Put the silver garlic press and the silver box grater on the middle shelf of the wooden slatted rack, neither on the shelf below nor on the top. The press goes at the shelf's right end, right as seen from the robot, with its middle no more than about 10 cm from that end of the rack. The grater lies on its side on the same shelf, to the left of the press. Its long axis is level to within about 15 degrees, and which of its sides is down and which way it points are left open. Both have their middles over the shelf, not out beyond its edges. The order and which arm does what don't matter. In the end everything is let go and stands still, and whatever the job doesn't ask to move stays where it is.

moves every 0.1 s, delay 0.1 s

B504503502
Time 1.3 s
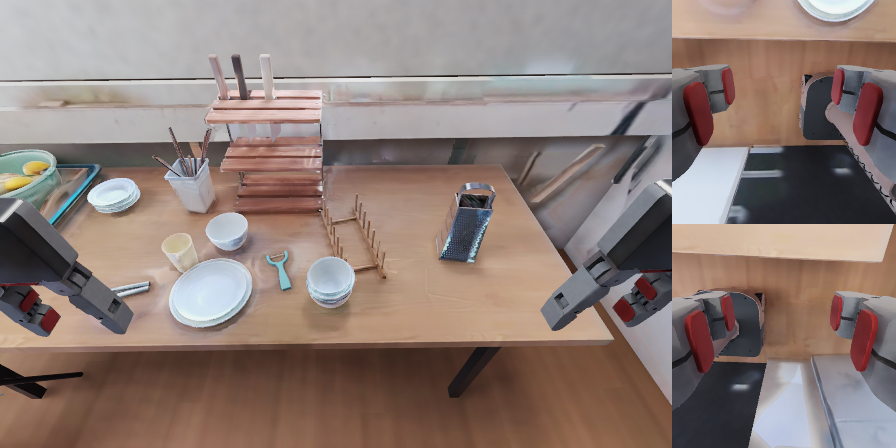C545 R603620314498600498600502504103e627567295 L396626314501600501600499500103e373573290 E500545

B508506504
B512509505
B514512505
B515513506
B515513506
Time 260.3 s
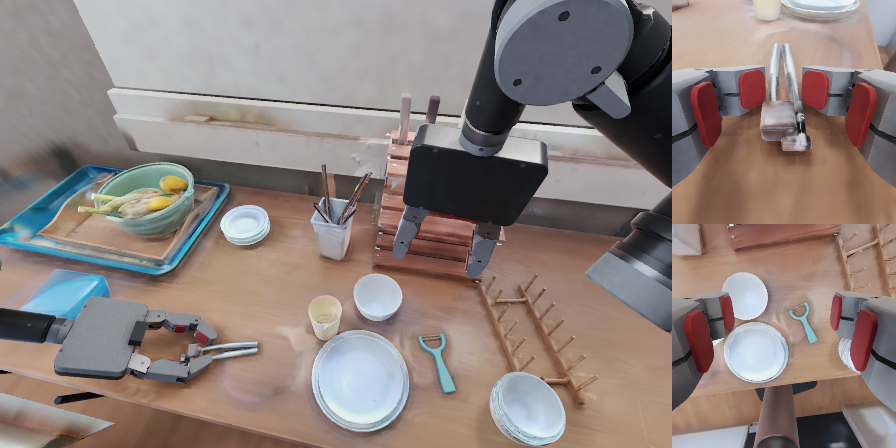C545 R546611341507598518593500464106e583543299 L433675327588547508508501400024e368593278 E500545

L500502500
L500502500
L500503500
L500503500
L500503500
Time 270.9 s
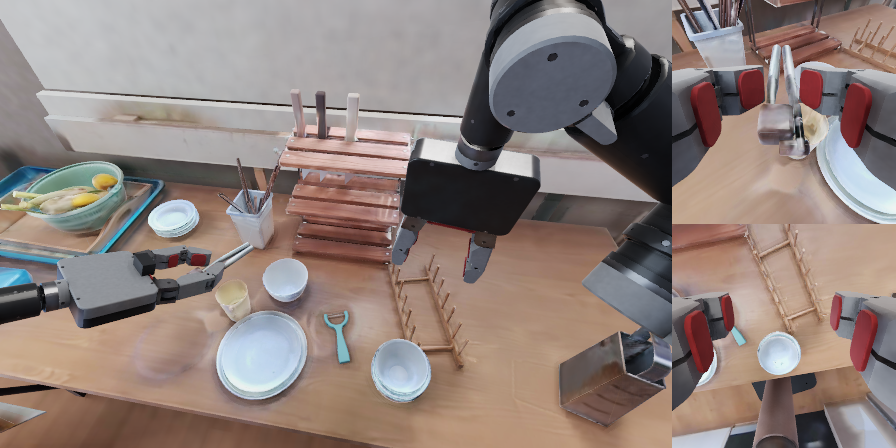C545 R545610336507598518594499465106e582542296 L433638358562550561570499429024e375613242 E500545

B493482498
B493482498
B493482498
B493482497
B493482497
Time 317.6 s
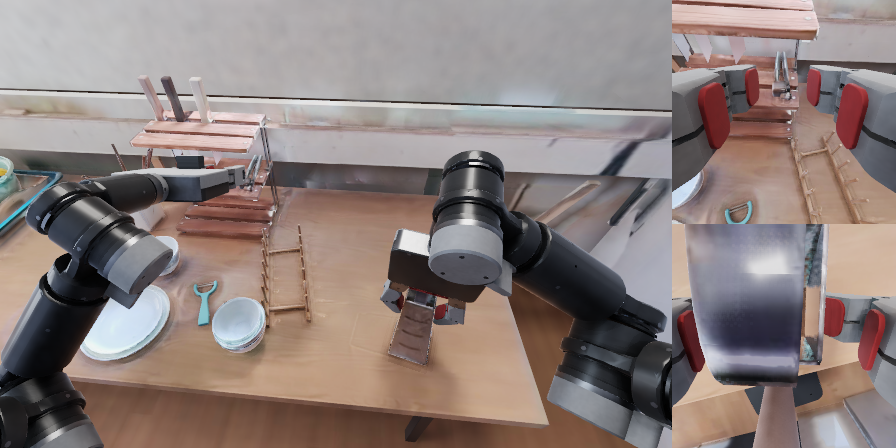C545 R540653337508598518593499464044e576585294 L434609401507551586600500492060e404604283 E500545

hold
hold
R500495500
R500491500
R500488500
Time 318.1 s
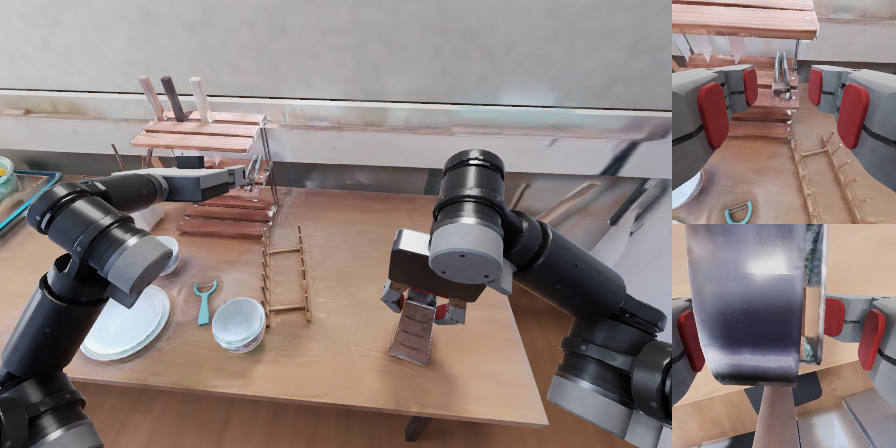C545 R541651337508598517593499464044e576584295 L434609401507551586600500492057e404604283 E500545

R500486500
R500492501
R499497501
hold
hold
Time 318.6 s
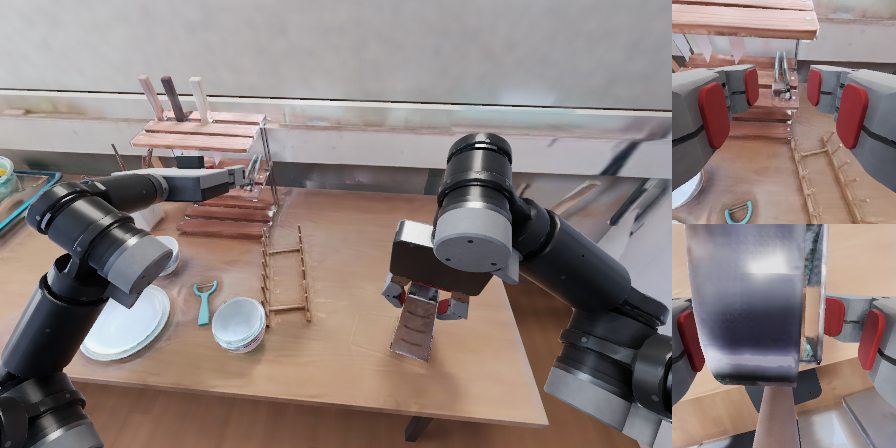C545 R541648337508598518593499464044e575582295 L434609401507551586600500492060e404604283 E500545

hold
hold
hold
hold
hold
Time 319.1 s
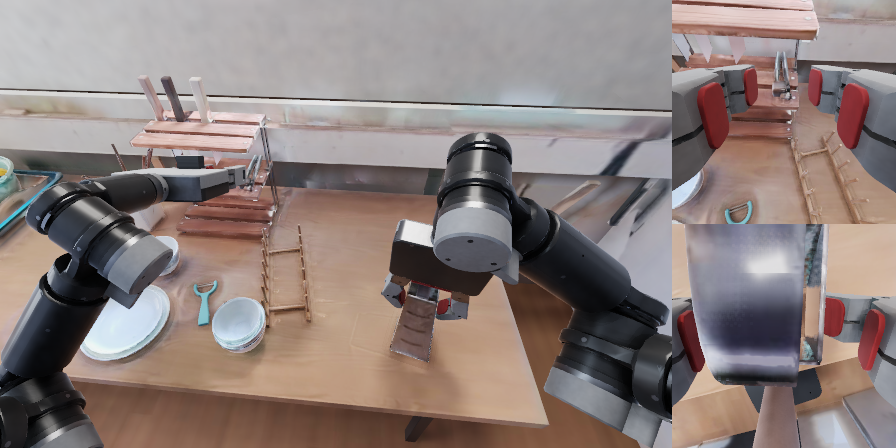C545 R541648337508598518593499464044e575582295 L434609401507551586600500492056e404604283 E500545

hold
hold
hold
hold
hold
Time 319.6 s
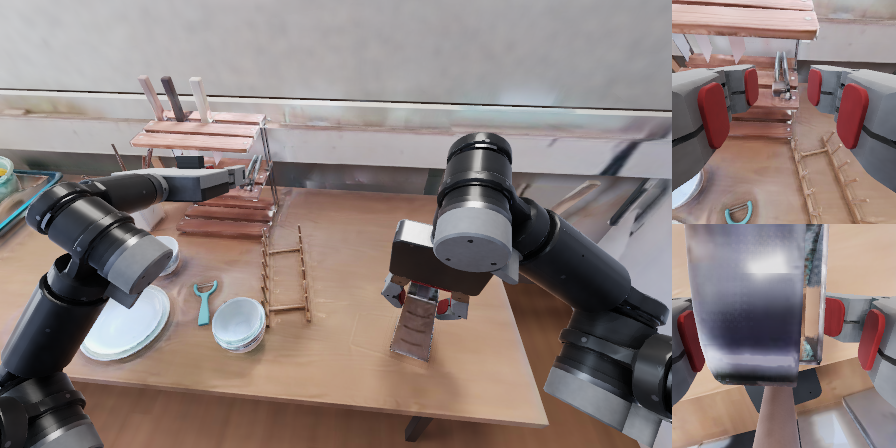C545 R541648337508598518593499464044e575582295 L434609401507551586600500492060e404604283 E500545

hold
hold
hold
hold
hold
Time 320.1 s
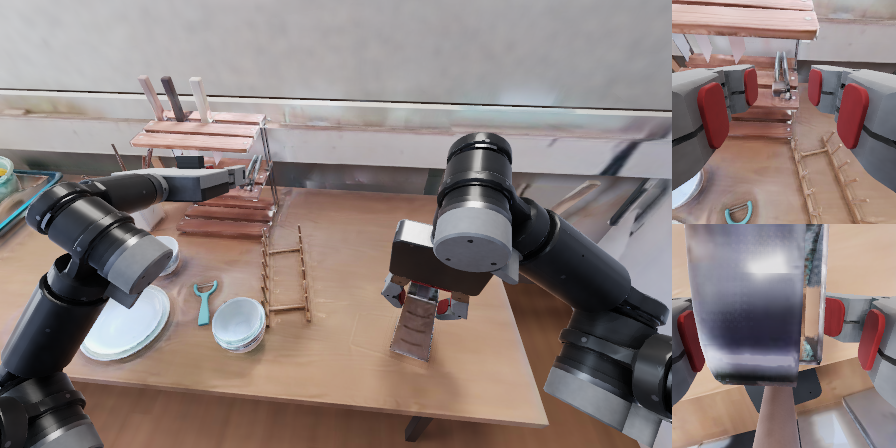C545 R541648337508598518593499464044e575582295 L434609401507551586600500492057e404604283 E500545

hold
hold
hold
hold
hold
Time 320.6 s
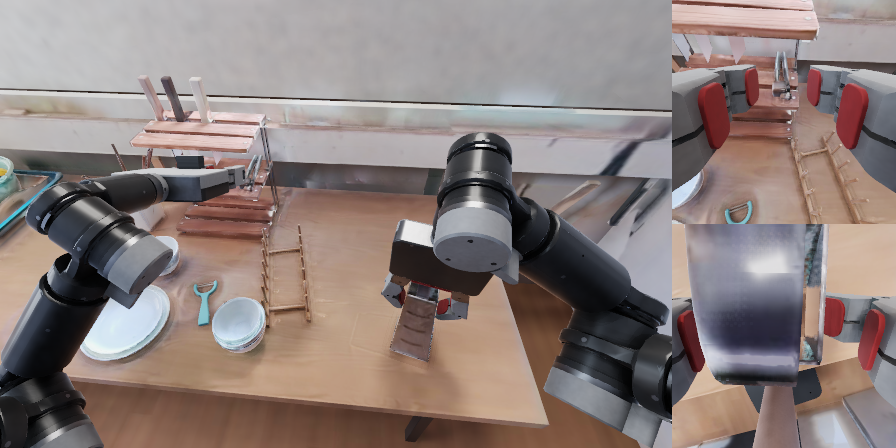C545 R541648337508598518593499464044e575582295 L434609401507551586600500492060e404604283 E500545

hold
hold
hold
hold
hold
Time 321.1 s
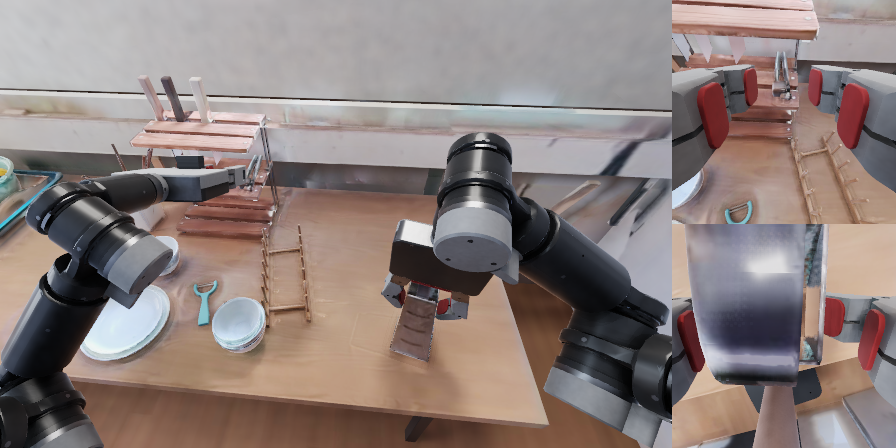C545 R541648337508598518593499464044e575582295 L434609401507551586600500492057e404604283 E500545

hold
hold
hold
hold
hold
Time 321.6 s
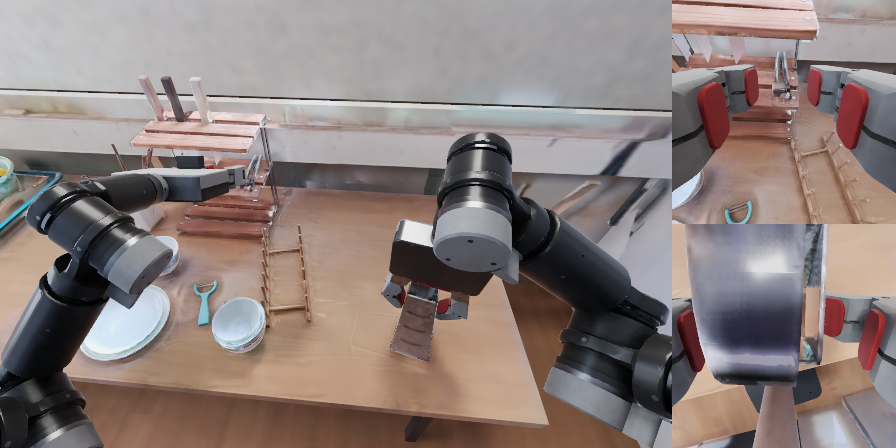C545 R541648337508598518593499464044e575582295 L434609401507551586600500492060e404604283 E500545

hold
hold
hold
hold
hold
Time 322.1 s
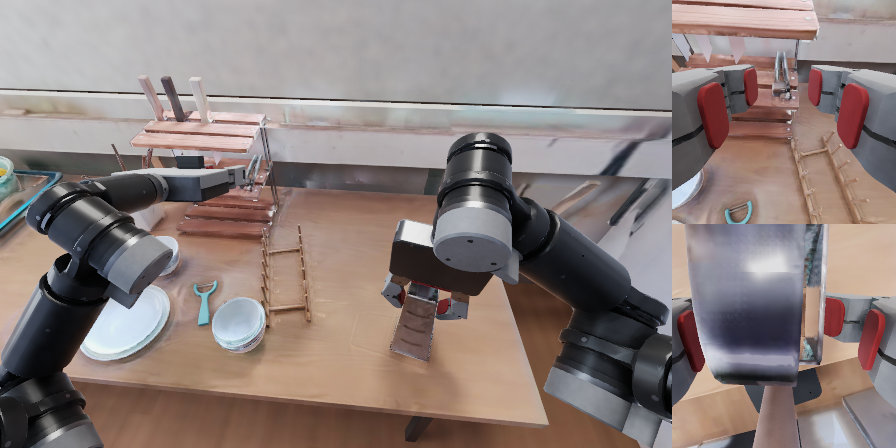C545 R541648337508598518593499464044e575582295 L434609401507551586600500492057e404604283 E500545

hold
hold
hold
hold
hold
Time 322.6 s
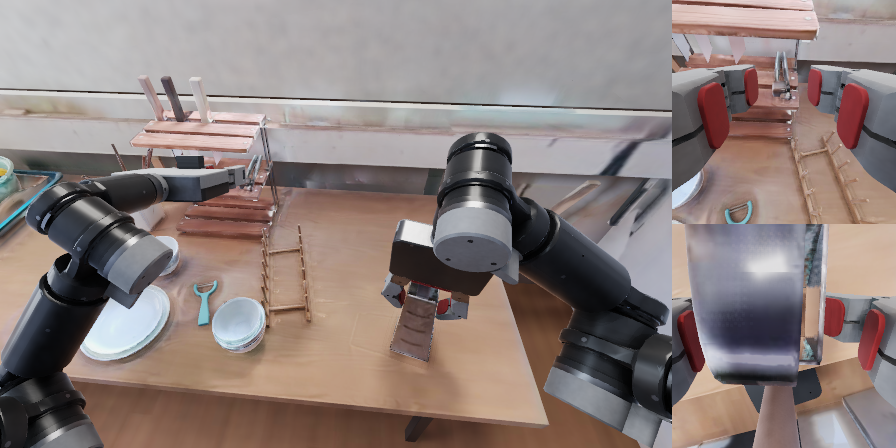C545 R541648337508598518593499464044e575582295 L434609401507551586600500492060e404604283 E500545

hold
hold
hold
hold
hold
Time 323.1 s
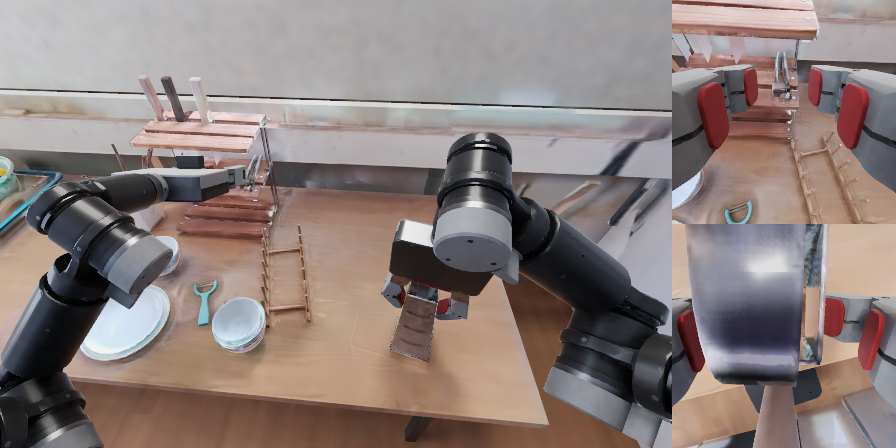C545 R541648337508598518593499464044e575582295 L434609401507551586600500492057e404604283 E500545

hold
hold
hold
hold
hold
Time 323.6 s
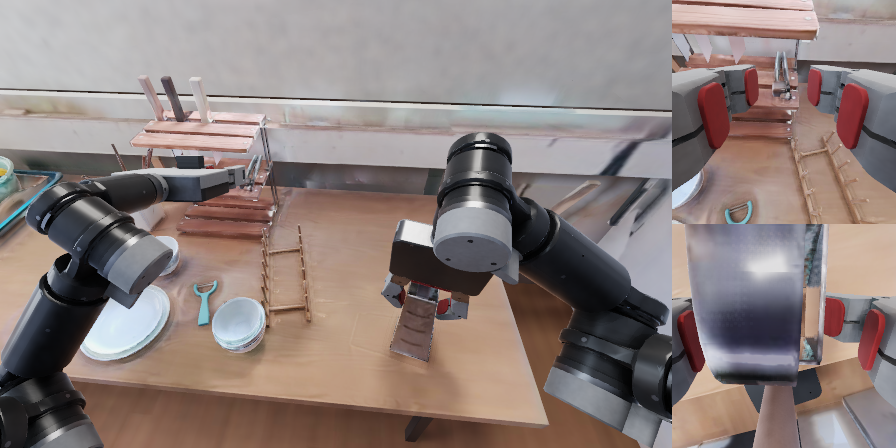C545 R541648337508598518593499464044e575582295 L434609401507551586600500492060e404604283 E500545

hold
hold
hold
hold
hold
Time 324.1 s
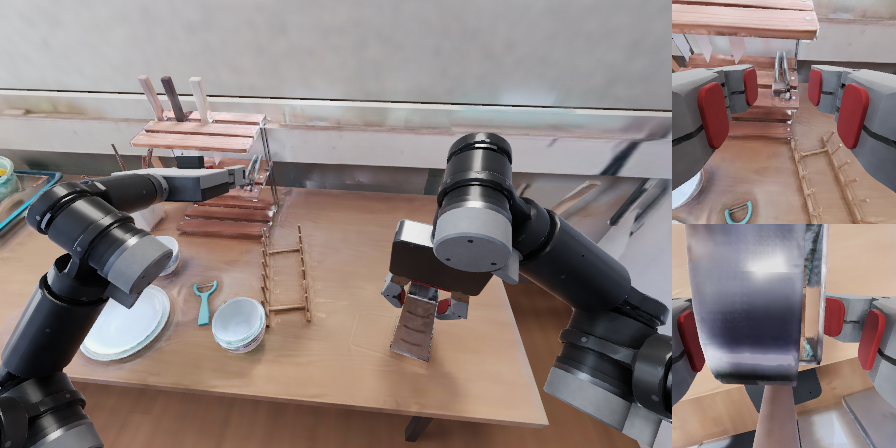C545 R541648337508598518593499464044e575582295 L434609401507551586600500492057e404604283 E500545

hold
hold
hold
hold
hold
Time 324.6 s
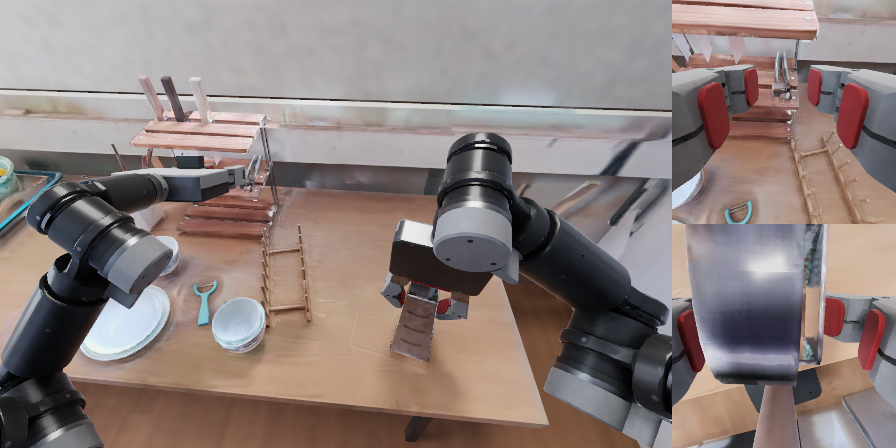C545 R541648337508598518593499464044e575582295 L434609401507551586600500492060e404604283 E500545

hold
hold
hold
hold
hold
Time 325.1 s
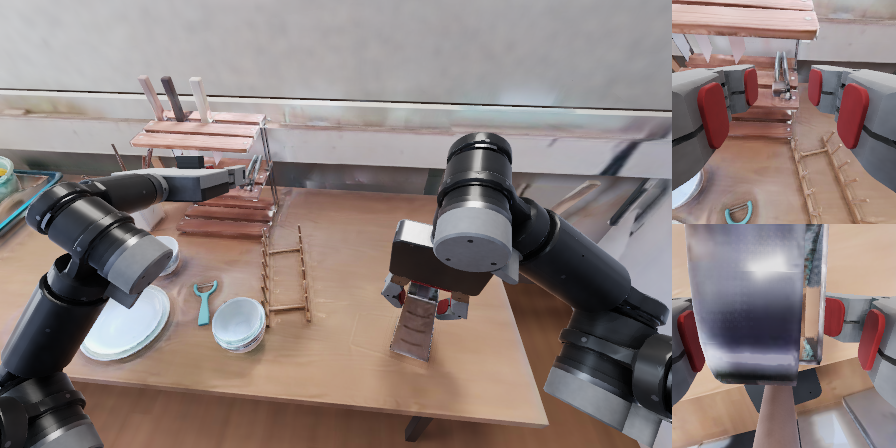C545 R541648337508598518593499464044e575582295 L434609401507551586600500492056e404604283 E500545

hold
hold
hold
hold
hold
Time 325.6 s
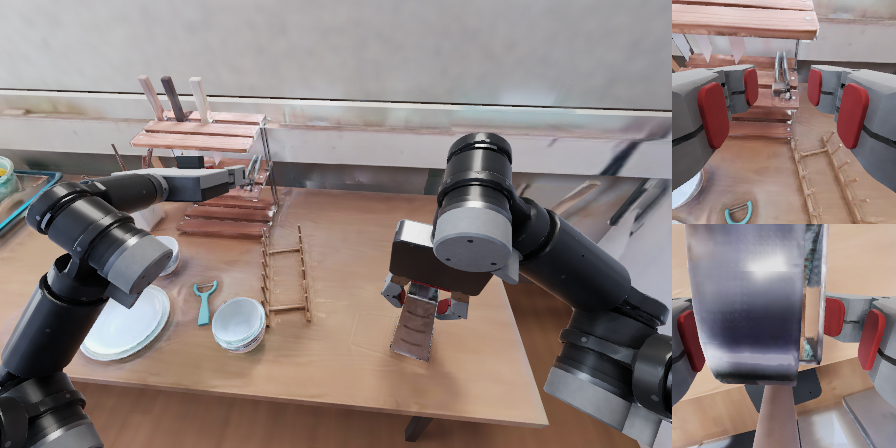C545 R541648337508598518593499464044e575582295 L434609401507551586600500492060e404604283 E500545

hold
hold
hold
hold
hold
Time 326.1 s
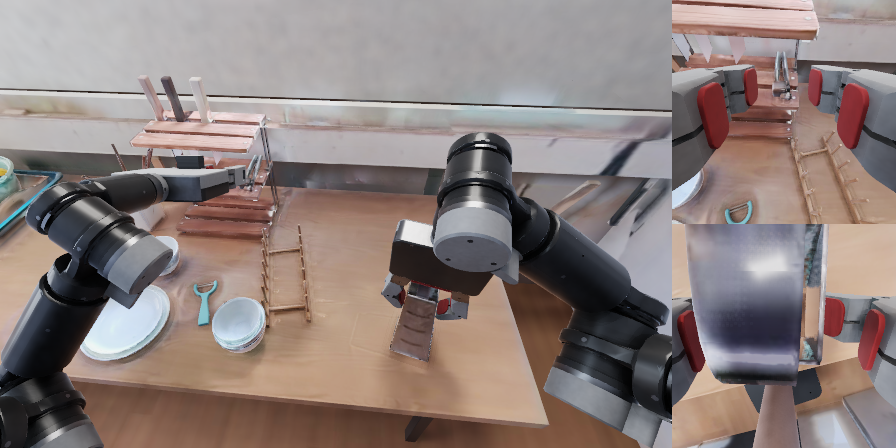C545 R541648337508598518593499464044e575582295 L434609401507551586600500492057e404604283 E500545

hold
hold
hold
hold
hold
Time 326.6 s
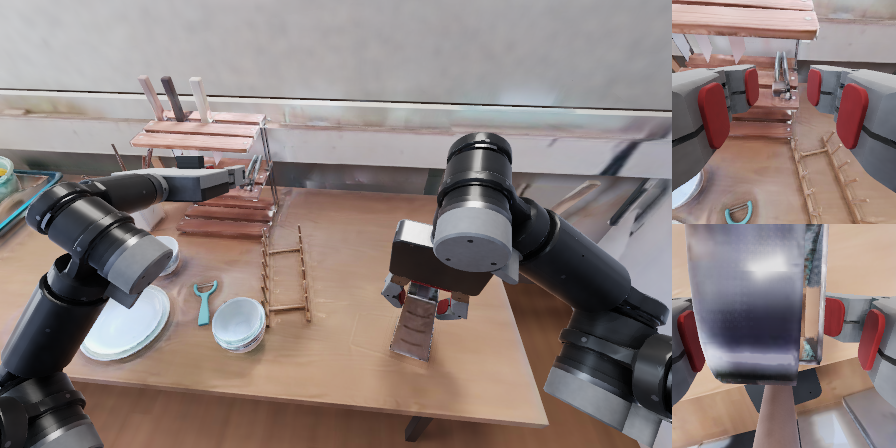C545 R541648337508598518593499464044e575582295 L434609401507551586600500492060e404604283 E500545

hold
hold
hold
hold
hold
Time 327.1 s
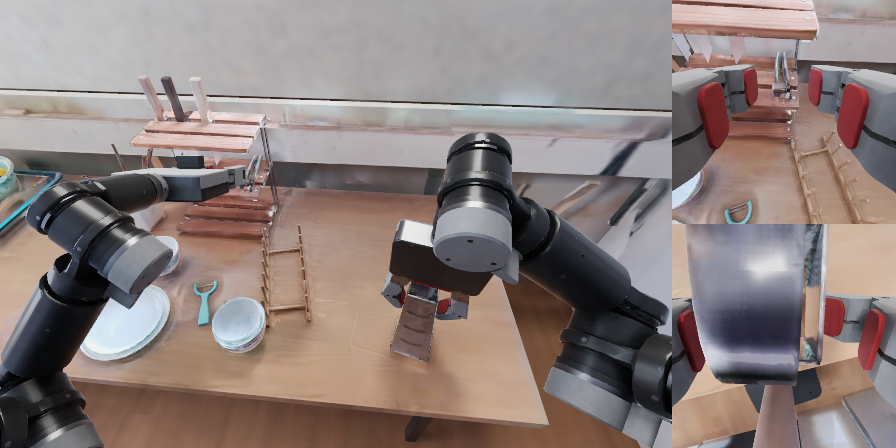C545 R541648337508598518593499464044e574582295 L434609401507551586600500492056e404604283 E500545

R500499500500503501490
R500498501500505501490
R500495502499509501490
R500493503498513501490
R500492503498515501490
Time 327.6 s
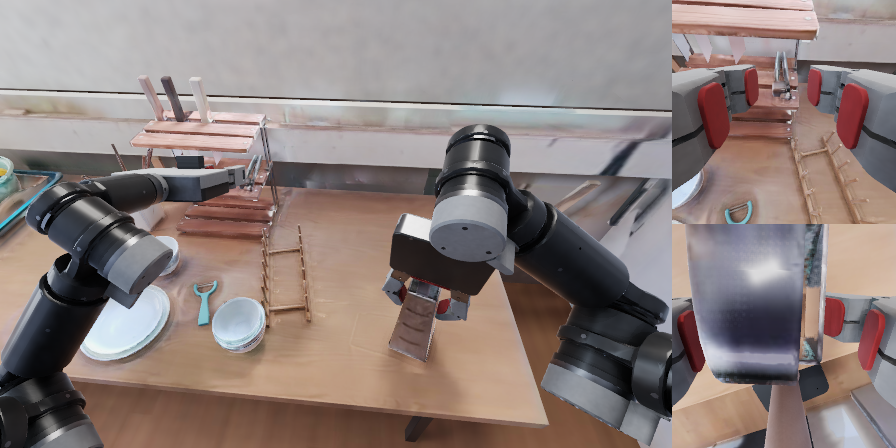C545 R541646338509598515587500452044e573579296 L434609401507551586600500492060e404604283 E500545

R500491503498515501490
R500492503498515502490e502480506
R500492504499516502490e504479507
R503492506499516501490
R501492504498516502490
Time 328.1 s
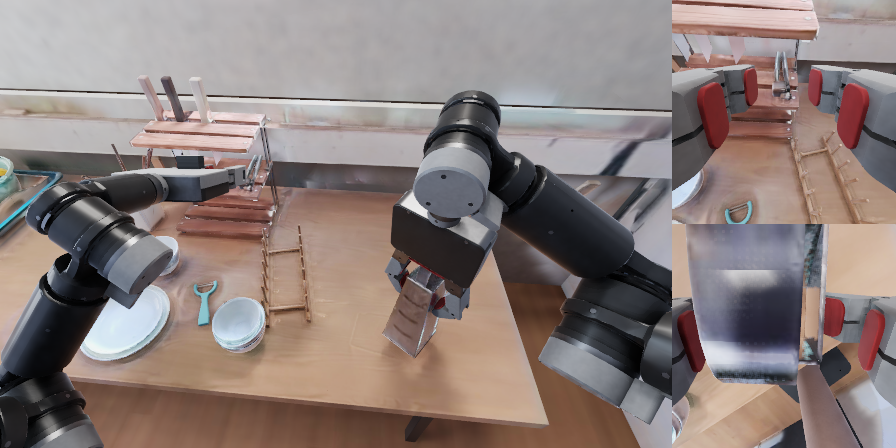C545 R541642340510599509569500428044e572570297 L434609401507551586600500492056e404604283 E500545

R500492503498516502490
R500493504499516502490
R500493504499516502490e505480504
R500494503499516502490e507479504
R504493506499516502490
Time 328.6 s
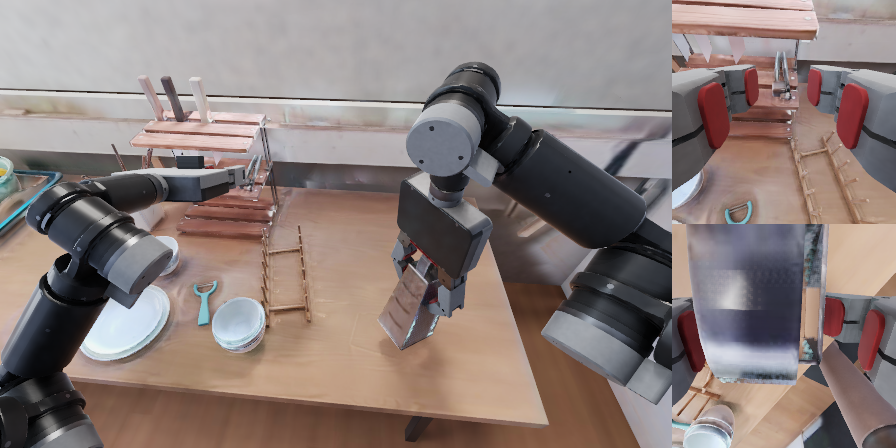C545 R541639341507600504544500410044e572561298 L434609401507551586600500492060e404604283 E500545

R502493506499515503490
R500493505499515505490
R500494505499515506490
R502494506499515506490
R501494506499514506490e517494505
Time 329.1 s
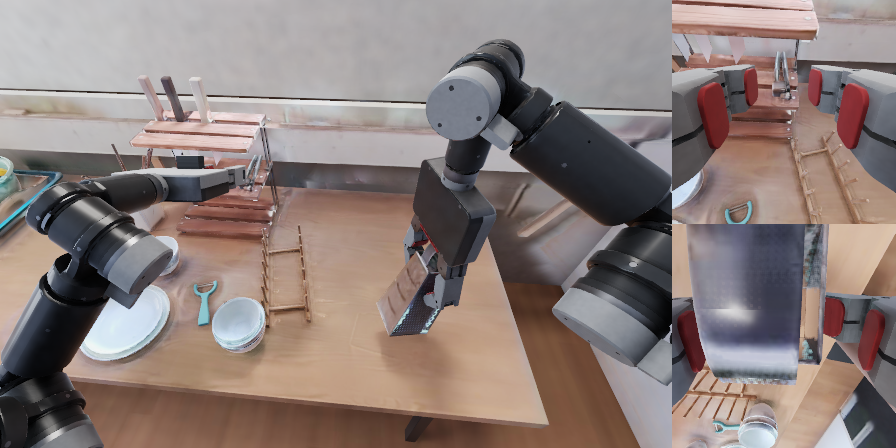C545 R541636344499600500517500401044e576558300 L434609401507551586600500492056e404604283 E500545

R501495507499513508490e522499505
R504495508500513508490
R502495507500514509490
R501495507500513509490
R502495508501512509490
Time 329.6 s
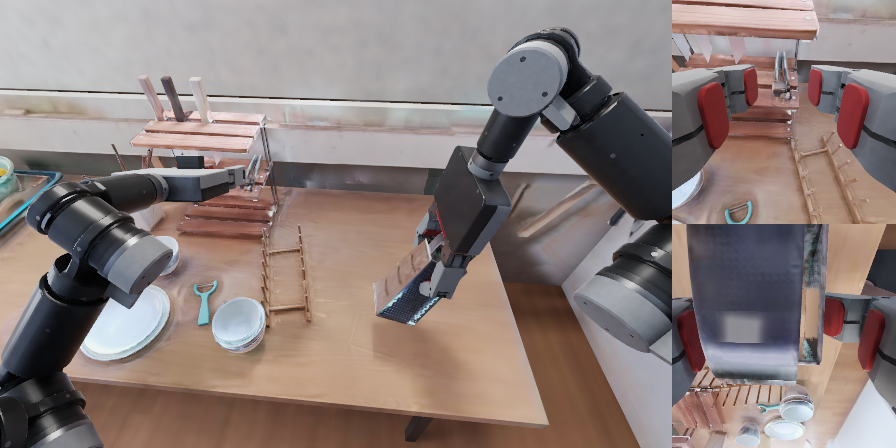C545 R541633348484599502492501400044e586562301 L434609401507551586600500492060e404604283 E500545

R502495508501513509490
R502496507502513509490
R501496507502513509490
R501496507503512510490
R502495507504510510490
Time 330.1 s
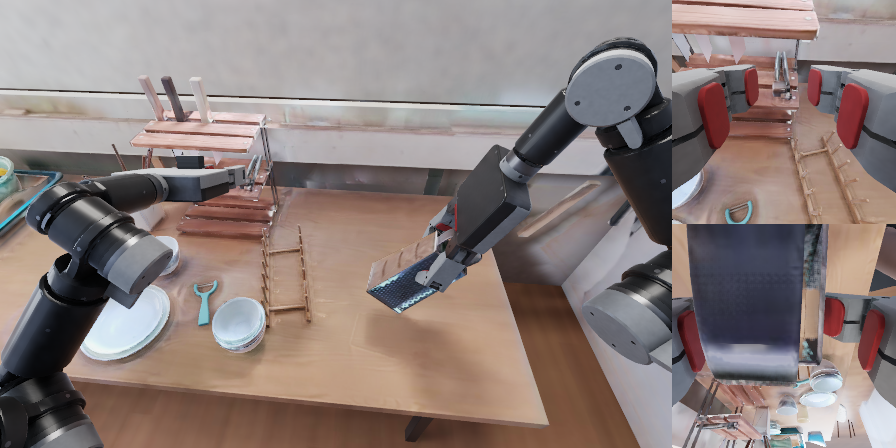C545 R541630352468594511468501405044e595574300 L434609401507551586600500492057e404604283 E500545

R502496508505509512490
R502496509505508513490
R503496508506507513490
R502496508506507513490
R502497508506508513490
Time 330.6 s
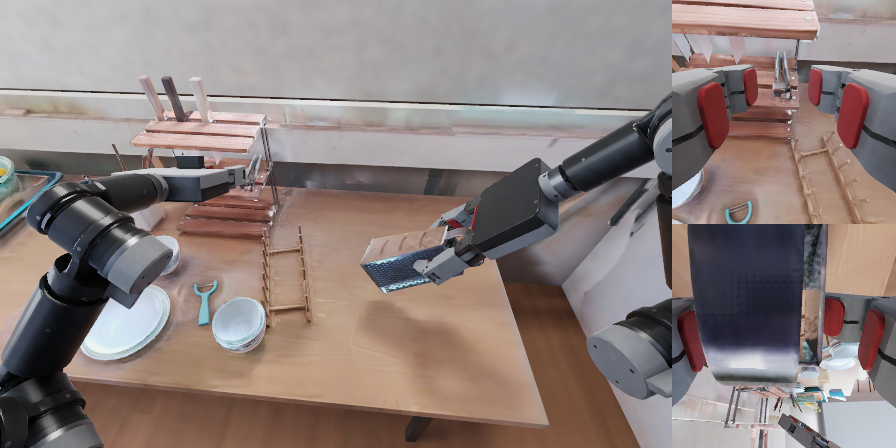C545 R542628356449582526455500411044e602590293 L434609401507551586600500492060e404604283 E500545

R502496508507508513490
R502496507508507512490
R502497507507506512490
R501499504504504507490
R501499504505504507490
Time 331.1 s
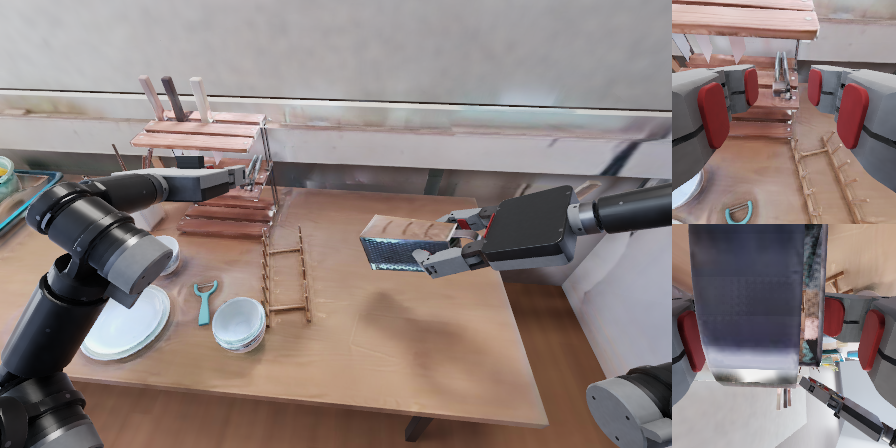C545 R543627360438567542444500417044e604606280 L434609401507551586600500492057e404604283 E500545

R500496506508504511490
R501497506508505513490
R501497505508504513490
R501497505509504512490
R502497506509505512490
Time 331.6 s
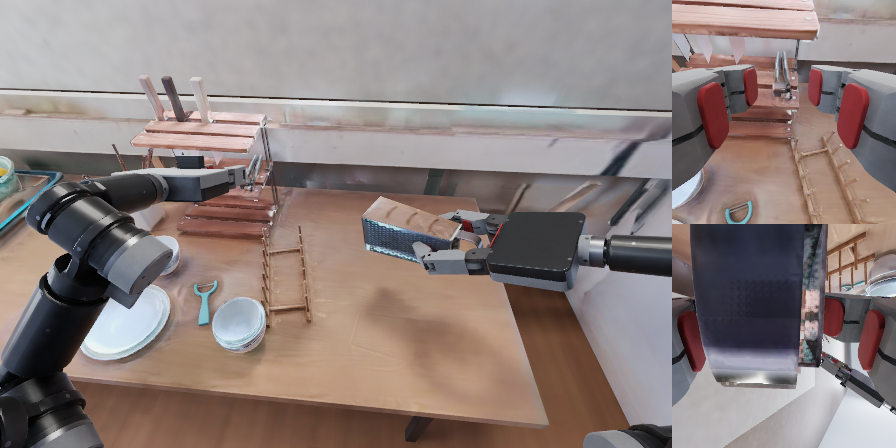C545 R543623364429544556438500422044e600617265 L434609401507551586600500492060e404604283 E500545

R501497505508504512490
R501498505508504511490e478510472
R501499504506503508490e480505482
R500498503504502506490
R500499502502501503490
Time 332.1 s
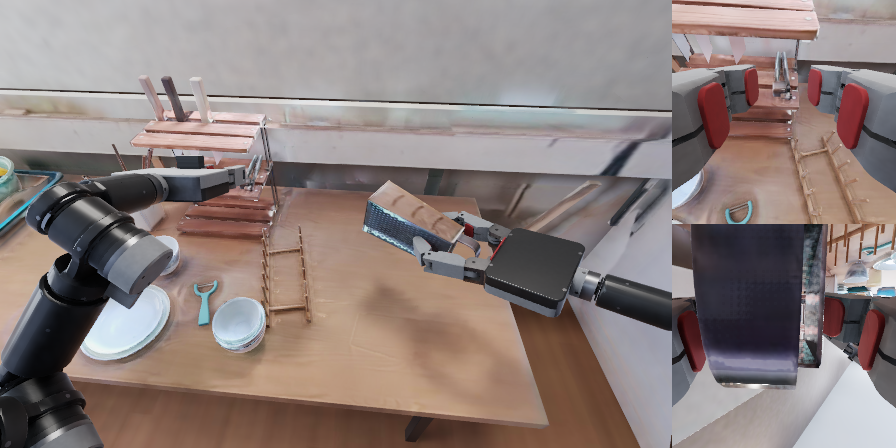C545 R543622367427523564434500425044e593623252 L434609401507551586600500492057e404604283 E500545

hold
hold
hold
hold
hold
